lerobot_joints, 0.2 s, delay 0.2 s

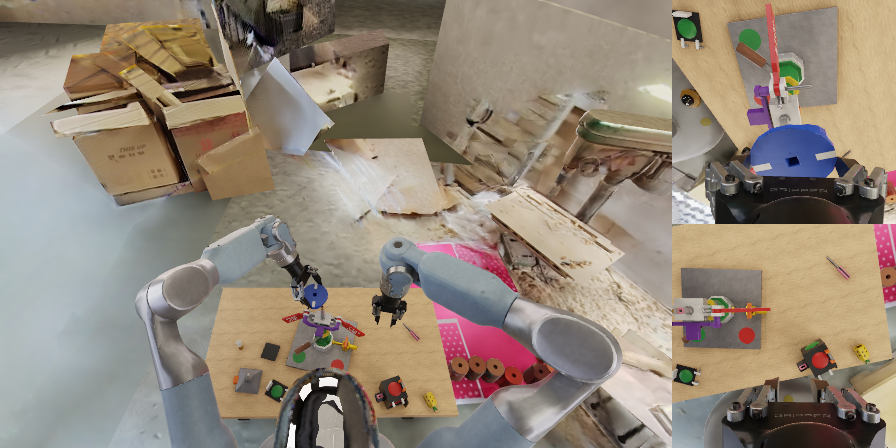R joints -88 -55 70 107 -145 -34 73, 385 -167 764, -5 0 -100, -21 -98 1, 35. L joints 117 71 -68 -68 106 6 -70, 524 37 678, -21 -45 -87, 92 -39 -2, 87. Camera -59 1 1676, 68 -3 -74, -1 -100 2
{"right_j1.pos": -87.9, "right_j2.pos": -55.3, "right_j3.pos": 69.7, "right_j4.pos": 106.7, "right_j5.pos": -144.5, "right_j6.pos": -33.6, "right_j7.pos": 73.3, "right_grip.pos": 34, "left_j1.pos": 117.1, "left_j2.pos": 71.3, "left_j3.pos": -67.6, "left_j4.pos": -68.4, "left_j5.pos": 106.0, "left_j6.pos": 6.4, "left_j7.pos": -70.0, "left_grip.pos": 84}

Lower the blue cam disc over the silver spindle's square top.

{"right_j1.pos": -87.9, "right_j2.pos": -55.3, "right_j3.pos": 69.7, "right_j4.pos": 106.7, "right_j5.pos": -144.5, "right_j6.pos": -33.6, "right_j7.pos": 73.3, "right_grip.pos": 34, "left_j1.pos": 116.8, "left_j2.pos": 73.9, "left_j3.pos": -69.4, "left_j4.pos": -68.1, "left_j5.pos": 106.8, "left_j6.pos": 9.2, "left_j7.pos": -72.5, "left_grip.pos": 66}
